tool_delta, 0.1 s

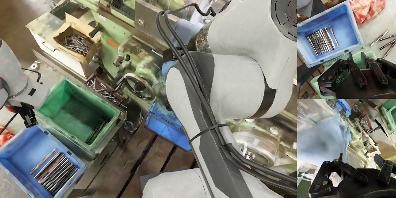R 146 447 344, -12 88 46, -97 -2 -22, 88. L -325 673 216, -10 99 -12, -51 5 86, 30. Camera 848, 10 90 42, 99 -11 0

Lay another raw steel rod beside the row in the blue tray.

R500500500500500500501 L503546488499505512501
